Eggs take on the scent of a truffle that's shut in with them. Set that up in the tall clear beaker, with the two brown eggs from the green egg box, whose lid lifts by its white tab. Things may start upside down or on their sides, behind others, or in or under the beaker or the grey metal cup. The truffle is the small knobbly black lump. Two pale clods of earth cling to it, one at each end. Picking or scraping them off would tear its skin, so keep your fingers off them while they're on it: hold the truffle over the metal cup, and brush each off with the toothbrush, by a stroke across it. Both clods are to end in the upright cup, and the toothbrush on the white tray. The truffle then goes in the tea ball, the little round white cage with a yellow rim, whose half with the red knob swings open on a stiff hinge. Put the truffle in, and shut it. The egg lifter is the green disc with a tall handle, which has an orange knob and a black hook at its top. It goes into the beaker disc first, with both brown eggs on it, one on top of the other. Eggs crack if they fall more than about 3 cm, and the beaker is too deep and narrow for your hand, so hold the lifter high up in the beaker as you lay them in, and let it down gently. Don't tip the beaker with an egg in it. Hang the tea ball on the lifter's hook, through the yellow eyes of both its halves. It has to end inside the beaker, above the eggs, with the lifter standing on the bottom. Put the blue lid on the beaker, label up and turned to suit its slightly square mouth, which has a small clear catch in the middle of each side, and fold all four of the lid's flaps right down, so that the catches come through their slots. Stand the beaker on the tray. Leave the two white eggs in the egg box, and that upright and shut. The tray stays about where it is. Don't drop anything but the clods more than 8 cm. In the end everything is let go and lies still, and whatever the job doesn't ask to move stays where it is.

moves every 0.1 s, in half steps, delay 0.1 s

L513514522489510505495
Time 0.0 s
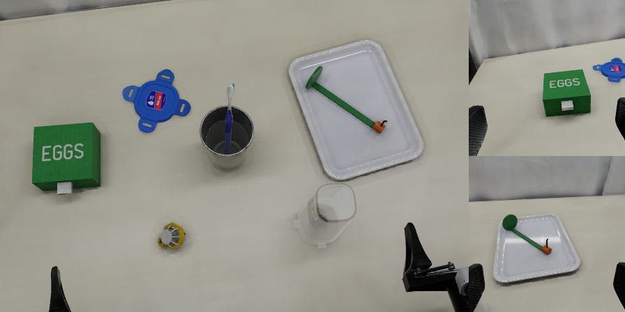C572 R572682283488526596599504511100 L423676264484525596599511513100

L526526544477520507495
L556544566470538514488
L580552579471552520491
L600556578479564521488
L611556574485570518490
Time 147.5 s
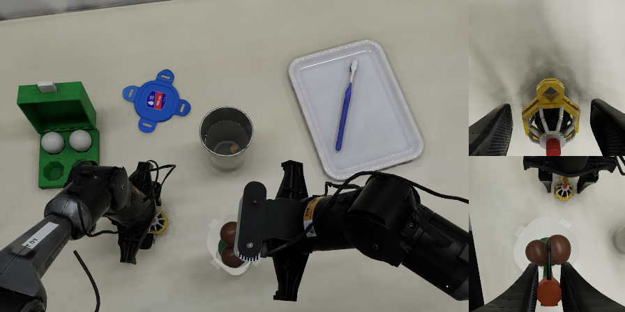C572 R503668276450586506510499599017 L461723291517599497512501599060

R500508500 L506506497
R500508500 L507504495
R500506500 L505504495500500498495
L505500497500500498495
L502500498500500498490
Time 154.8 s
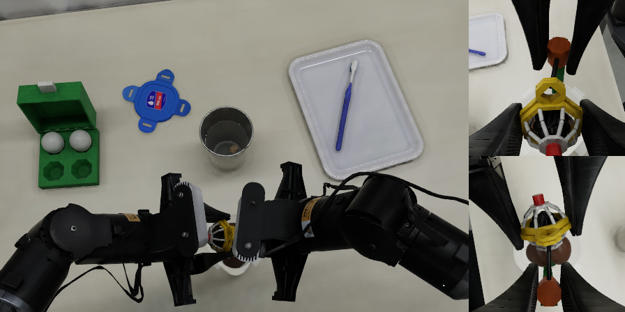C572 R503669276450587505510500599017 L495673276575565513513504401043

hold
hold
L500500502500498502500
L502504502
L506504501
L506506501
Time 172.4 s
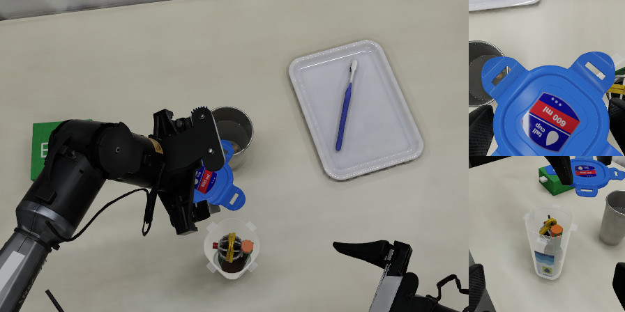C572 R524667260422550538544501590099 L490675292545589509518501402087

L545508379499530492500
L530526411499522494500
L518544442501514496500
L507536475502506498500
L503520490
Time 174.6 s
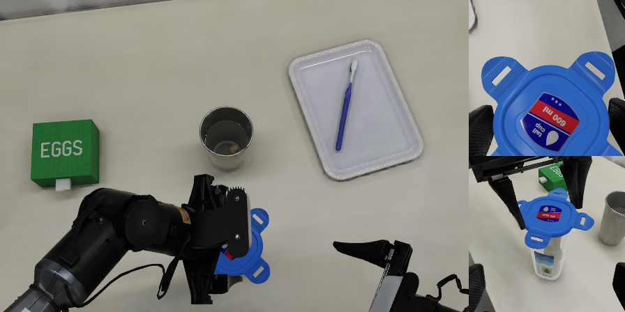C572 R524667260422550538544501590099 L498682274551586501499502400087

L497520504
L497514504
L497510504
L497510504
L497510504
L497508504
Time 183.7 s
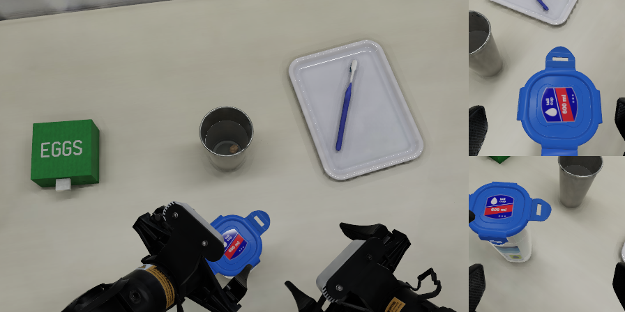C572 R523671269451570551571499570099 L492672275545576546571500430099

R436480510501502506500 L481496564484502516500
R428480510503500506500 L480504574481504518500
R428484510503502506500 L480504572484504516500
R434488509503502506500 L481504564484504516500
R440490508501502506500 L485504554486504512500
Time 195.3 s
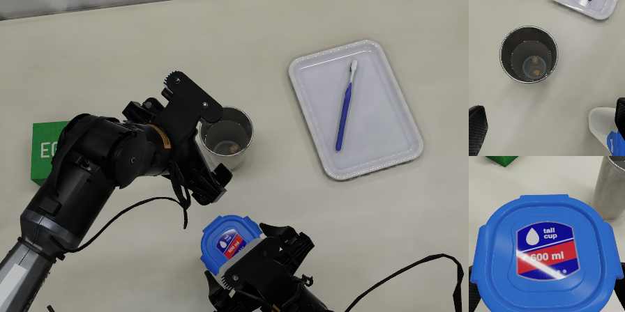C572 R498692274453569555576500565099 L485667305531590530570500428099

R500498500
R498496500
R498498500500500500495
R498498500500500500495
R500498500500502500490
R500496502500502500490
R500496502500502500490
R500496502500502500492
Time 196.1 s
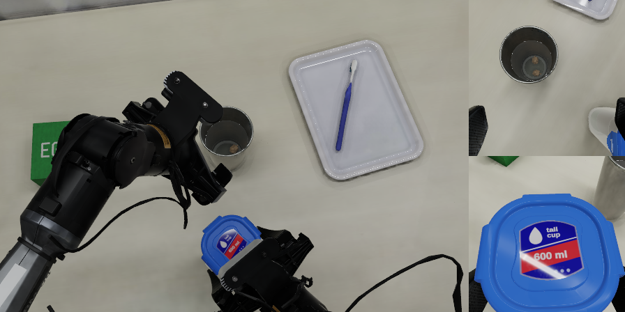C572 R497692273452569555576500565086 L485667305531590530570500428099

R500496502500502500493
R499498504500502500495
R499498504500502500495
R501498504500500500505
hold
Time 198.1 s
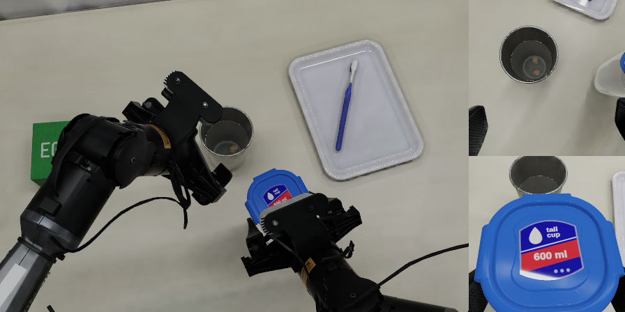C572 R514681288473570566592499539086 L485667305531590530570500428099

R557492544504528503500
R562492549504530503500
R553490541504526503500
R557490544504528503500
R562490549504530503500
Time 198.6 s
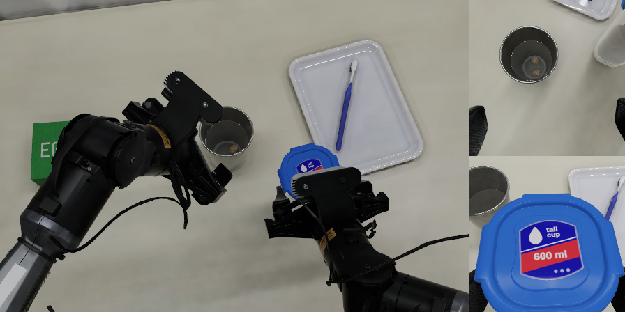C572 R525681297486570570598499520086 L485667305531590530570500428099

R553488543504526503500
R554488546504528503500
R558486550504530503500
R546486545504526503500
R550486547504528503500
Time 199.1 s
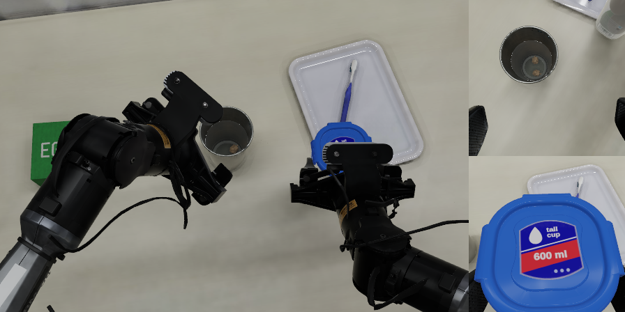C572 R538681307502570571600499498086 L485667305531590530570500428099

R556488552504530503500
R546490545504526503500
R550488547504526501500
R556488552504530501500
R548486545504526501500
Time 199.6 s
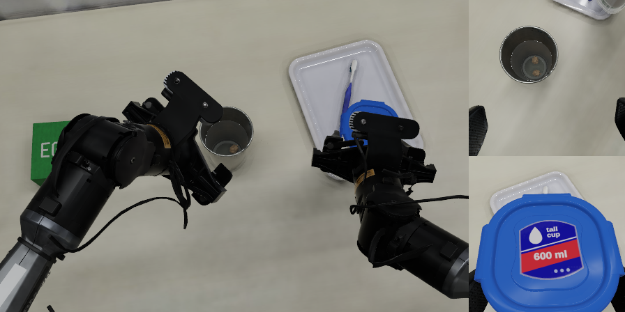C572 R548681315514570570598499481086 L485667305531590530570500428099

R552488545504528501500
R558488550506530503500
R549488543506526503500
R551492543506526501500
R550494545504526501500
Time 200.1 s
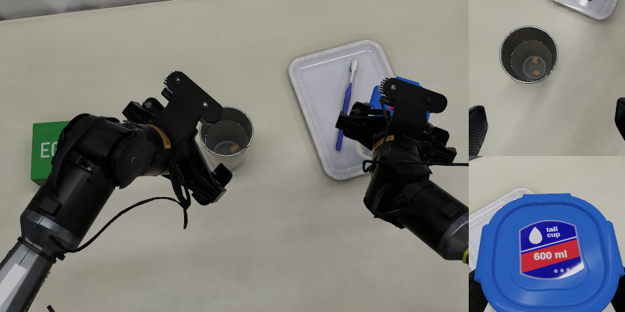C572 R559681324528570565592499461086 L485667305531590530570500428099

R543494538504522501500
R529508526504514499500
R514518516506508501500
R508520513506506501500
R505520511
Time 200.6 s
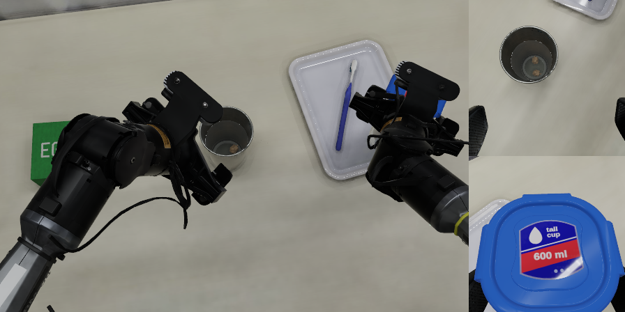C572 R565685328536570561587499450086 L485667305531590530570500428099

R501518508
R499516508
R499512506
R499510506
R499510506
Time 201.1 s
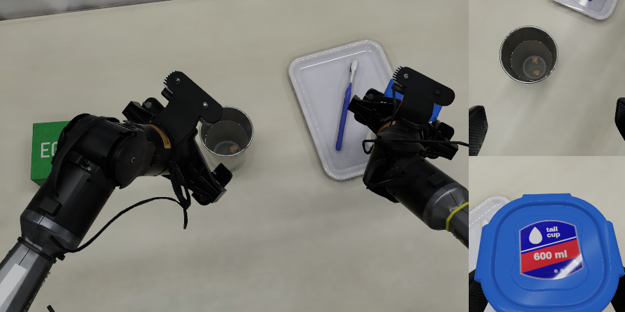C572 R565689329536570561586500450086 L485667305531590530570500428099

R499512506
R499508506
R499504504
R500504502
R500504502
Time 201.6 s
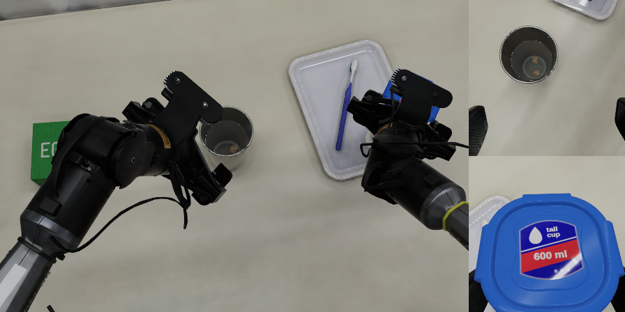C572 R565690329536570562586500450086 L485667305531590530570500428099

R500504502
R500504502
hold
hold
hold
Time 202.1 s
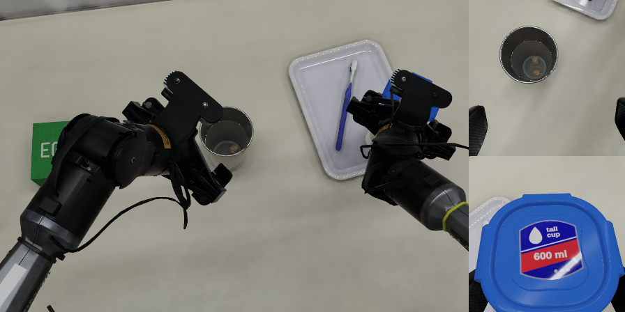C572 R565690330535569563587501451086 L485667305531590530570500428099

hold
hold
R500502500500500500514
R500502500500500500514
R500502498498500500509
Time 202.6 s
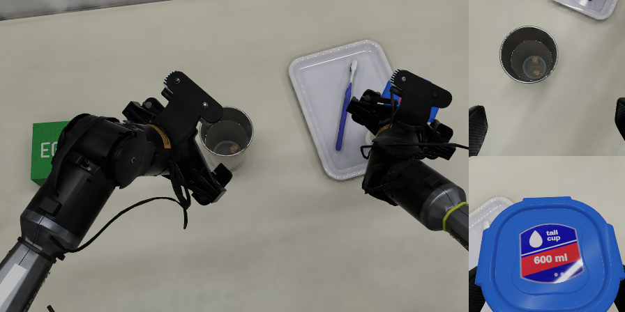C572 R565691330535569564587501451098 L485667305531590530570500428099

hold
R494486485
R486472472
R482446457
R478424451500500500500
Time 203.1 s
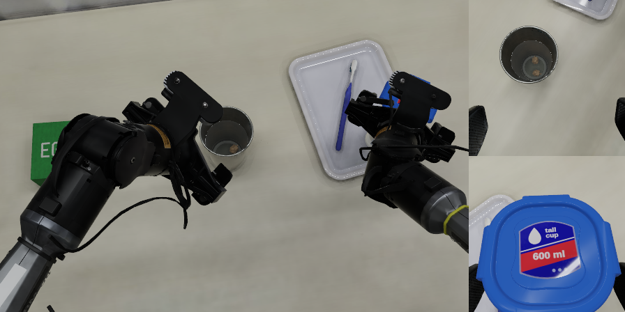C572 R563688327535569563587500452099 L485667305531590530570500428099

R487424444504488499500
R498430439508478497500
R511452437511468495500
R518470440511464493500
R511484463509472495500
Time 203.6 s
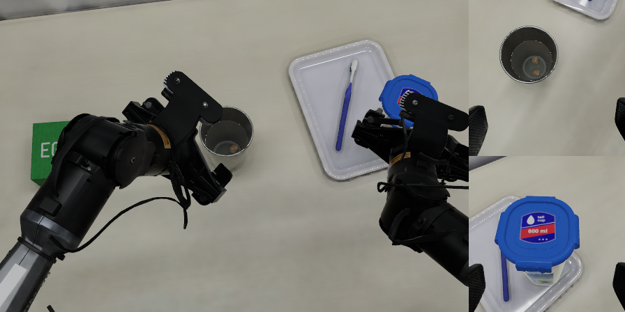C572 R565677315527566570593501463099 L485667305531590530570500428099

R502484472508472497500
R502484474508472497500
R504484472508472497500
R503486478506478497500
R504488482506484497500
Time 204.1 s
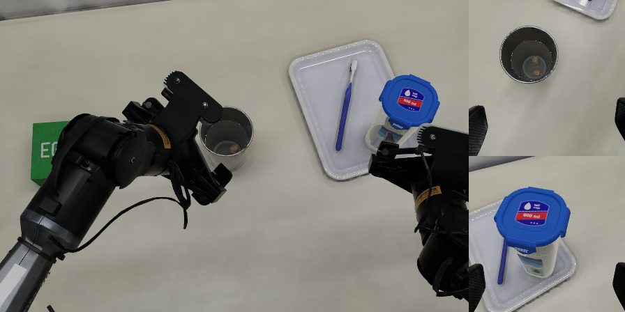C572 R565675309516562577598501479099 L485667305531590530570500428099

R504488484506486499500
R504490484504486499500
R504490484504484499500
R502490484504484501500
R500492484504486501500
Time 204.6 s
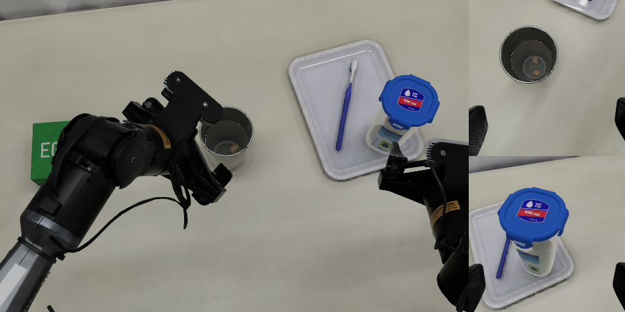C572 R567673306510559580599499488099 L485667305531590530570500428099

R497494490502492500500
R497496494
R496496497
R496496497
R496496497
R496496497
R498496498
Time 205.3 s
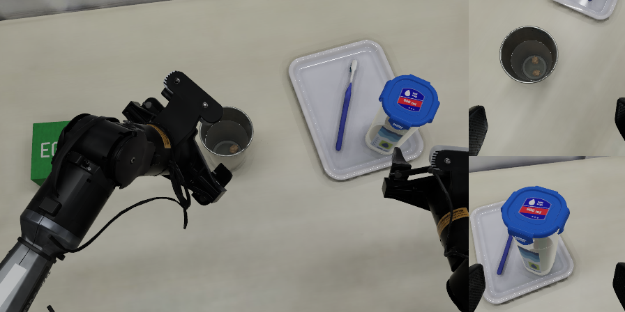C572 R567673305507559581600499492099 L485667305531590530570500428099

hold
hold
hold
hold
hold
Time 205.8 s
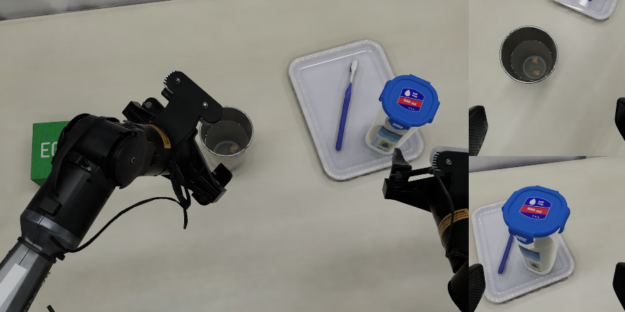C572 R567673305507559581600499492099 L485667305531590530570500428099

hold
hold
hold
hold
hold
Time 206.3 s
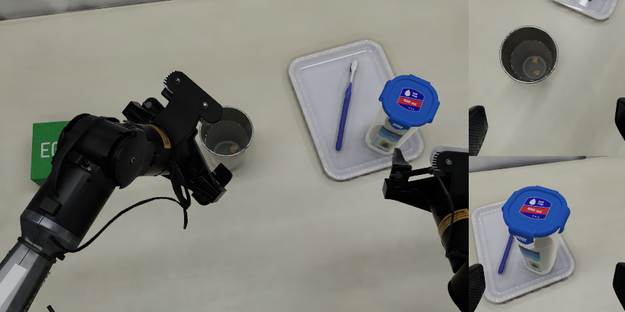C572 R567673305507559581600499493099 L485667305531590530570500428099

hold
hold
hold
hold
hold
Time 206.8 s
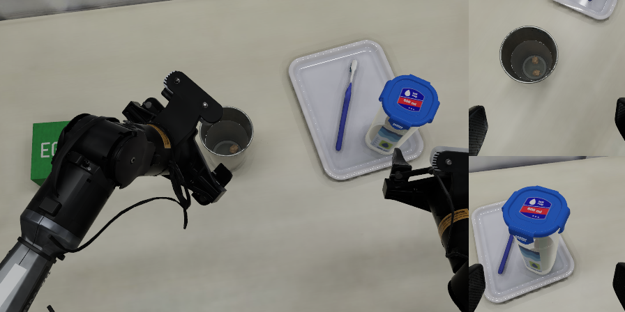C572 R567673305507559581600499492099 L485667305531590530570500428099

done
